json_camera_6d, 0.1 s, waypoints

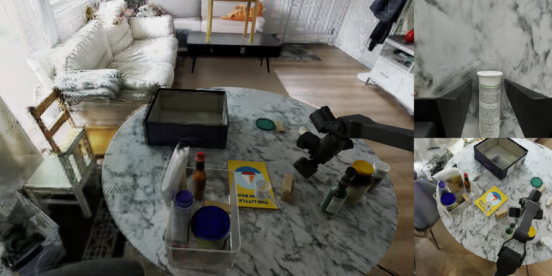R 361 102 841, -10 56 82, 79 -46 40, 45. Camera 608, 4 -78 -62
{"arm": {"position": [0.361, 0.102, 0.841], "rotation": [-0.600, -0.694, 0.398, 0.794, -0.455, 0.403], "gripper": 0.045}}

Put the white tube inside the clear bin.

{"arm": {"position": [0.361, 0.101, 0.841], "rotation": [-0.603, -0.695, 0.392, 0.792, -0.460, 0.402], "gripper": 0.013}}
